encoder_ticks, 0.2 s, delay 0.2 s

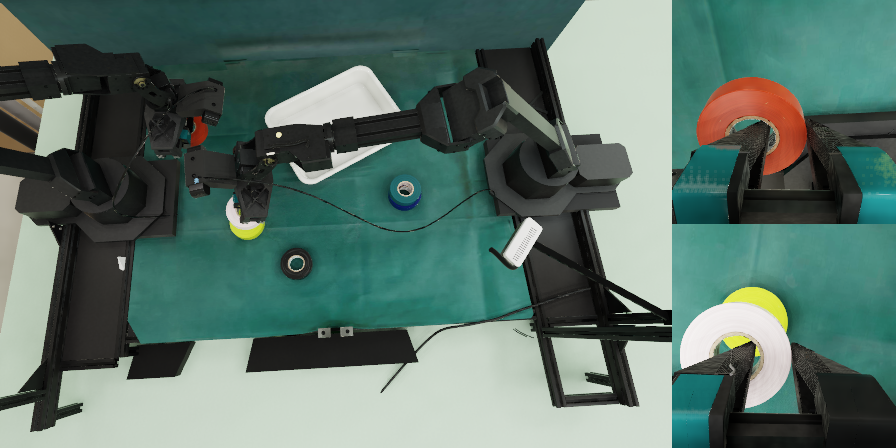R joints 4 46 -42 1 60 -3, -48 171 108, -5 42 -91, 99 11 0, 25. L joints 26 -25 48 0 66 30, 89 287 120, -1 1 -100, -100 7 1, 25. Camera -315 -11 807, 28 -1 -96, -6 -100 -1
2094,2574,1576,2062,2735,2017,25,2340,1769,2598,2046,2798,2388,25

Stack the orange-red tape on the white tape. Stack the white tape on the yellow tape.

2090,2694,1423,2065,2794,2014,0,2340,1769,2598,2046,2798,2388,0
